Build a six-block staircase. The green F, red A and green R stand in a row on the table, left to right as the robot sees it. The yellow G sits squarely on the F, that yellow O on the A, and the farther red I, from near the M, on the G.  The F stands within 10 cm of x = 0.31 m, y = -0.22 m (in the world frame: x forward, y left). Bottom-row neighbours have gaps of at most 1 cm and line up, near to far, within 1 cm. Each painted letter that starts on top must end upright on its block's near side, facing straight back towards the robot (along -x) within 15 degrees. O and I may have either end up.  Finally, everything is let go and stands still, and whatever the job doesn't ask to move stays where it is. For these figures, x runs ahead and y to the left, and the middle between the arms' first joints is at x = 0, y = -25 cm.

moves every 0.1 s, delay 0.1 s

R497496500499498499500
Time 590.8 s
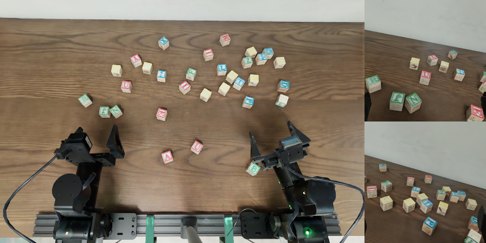C571 R561646292476508597594479526097 L449650294502515599598480501096

R494492500497497497500
R491484503494495495495
R489472505494493493495
R486465511492491491492
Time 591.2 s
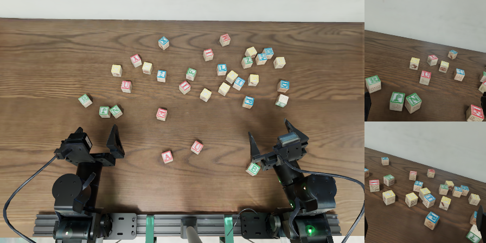C571 R560646293474516595594479529094 L449650294502515599598480501096

R482464514490489490495
R480464520490487489492
R479465525491487489494
R477469530492486490492
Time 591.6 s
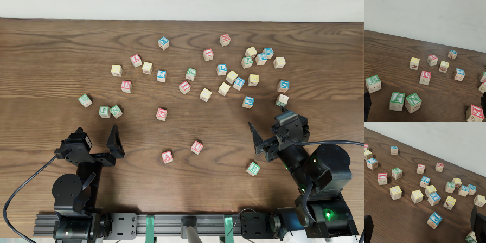C571 R556638298469534588588477540084 L449650294502515599598480501096

R476472533493485490495
R482478523497489493500
R481483524497489494494
R479488528494488493494
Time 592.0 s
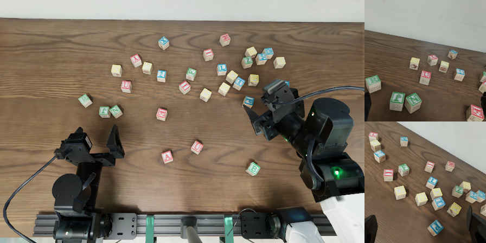C571 R551633308463549579581475553076 L449650294502515599598480501096

R481486528496489495500
R480494529496489495495
R478497530495488495495
R477496531495488495500
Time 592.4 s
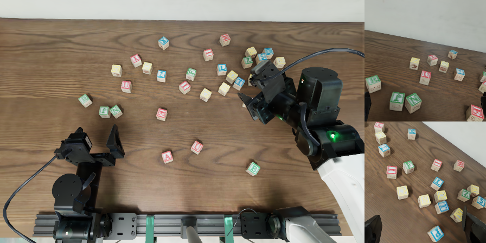C571 R547634318460560570575477562069 L449650294502515599598480501096

R477503531495488495494
R476505531495487496494
R476507531495487496500
R476512530495487497495
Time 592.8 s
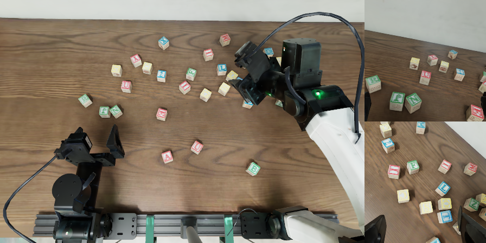C571 R541639328458569559567480571062 L449650294502515599598480501096

R475514530495488497495
R474517530495488497500
R480510520497490499500
R481512518497490499495
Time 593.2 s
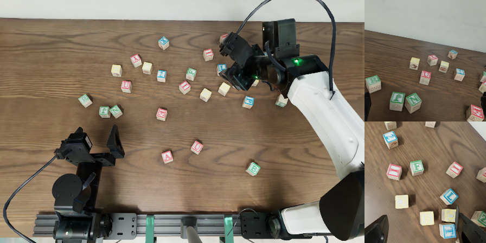C571 R535647338456576548559484579058 L449650294502515599598480501096

R480515519497490499495
R476522524496489499500
R480519515496491499500
R481519514496491500495
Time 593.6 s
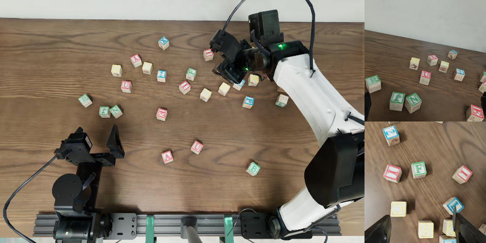C571 R531654344456581539553488584053 L449650294502515599598480501096

R479520516496490500495
R476527519495489500500
R481523512496491500500
R482523509497491500500
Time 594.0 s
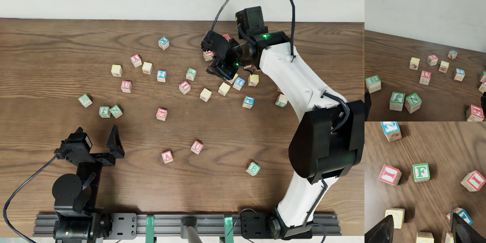C571 R527664349455584530547493588049 L449650294502515599598480501096

R482519510498492501500
R481521511498492501500
R482523507496492501500
R486514504498494501500
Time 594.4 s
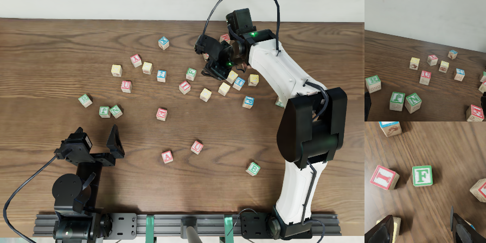C571 R524672352456586524542497591049 L449650294502515599598480501096

R487509505499495502494
R487507505500495502494
R487509504499495502500
R488511502498496501500
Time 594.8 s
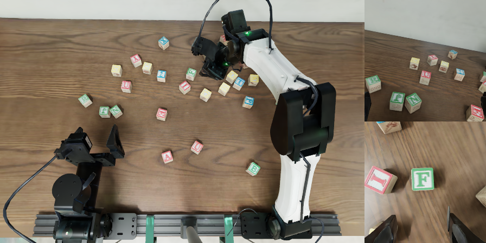C571 R523676353456587521540498592043 L449650294502515599598480502096

R489510502499496502500
R489508502499496502500
R490507503499497502500
R490504504501497502500
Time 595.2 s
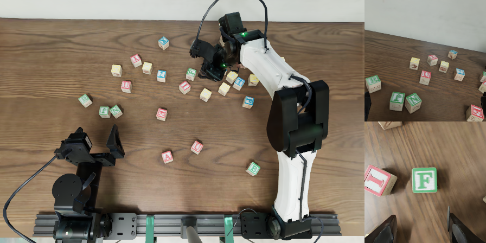C571 R522679353456588519539500592043 L449650294502515599598480502096

R490501504501497502500
R490500504501497502500
R491500504502497503500
R492501502501498502500
